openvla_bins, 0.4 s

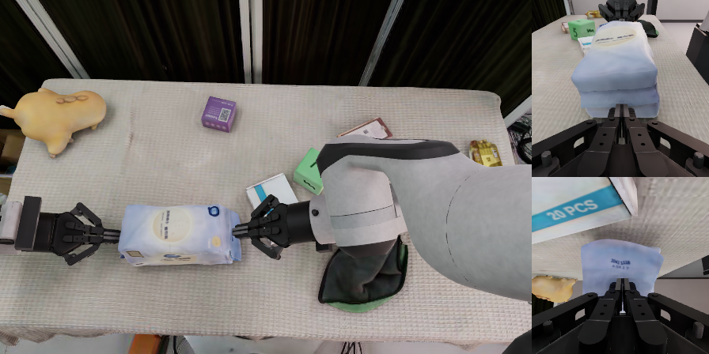R -46 108 776, -89 19 41, 3 93 -37, 1. L -309 121 794, 90 14 41, 2 93 -36, 1. Camera 843, 1 -36 -93

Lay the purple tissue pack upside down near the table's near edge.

119 128 128 129 127 126 1 137 128 129 128 128 128 1
